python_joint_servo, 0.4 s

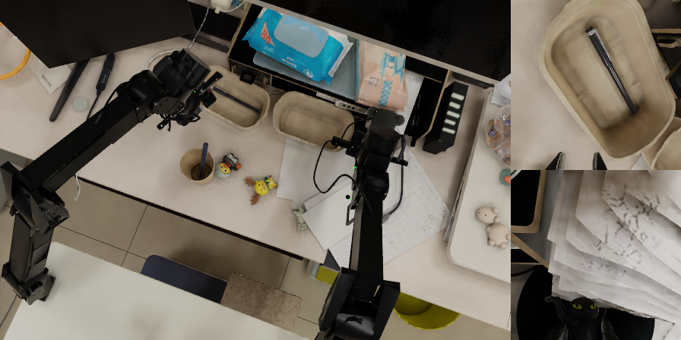R joints 1 121 84 -10 2 2, 553 -291 43, 67 -1 -75, -3 -100 0, 21. L joints -24 126 121 -60 -2 -79, 479 83 125, 36 -14 -92, 74 -56 38, 19. Camera 174 -139 1044, 22 7 -97, 33 -94 0
right.servo_j([0.025, 2.110, 1.469, -0.179, 0.037, 0.041])
right.gripper.move(0.021)
left.servo_j([-0.421, 2.203, 2.106, -1.043, -0.026, -1.376])
left.gripper.move(0.019)

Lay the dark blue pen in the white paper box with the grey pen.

right.servo_j([0.024, 2.116, 1.470, -0.184, 0.038, 0.034])
right.gripper.move(0.000)
left.servo_j([-0.634, 1.974, 1.805, -0.976, -0.437, -1.122])
left.gripper.move(0.020)
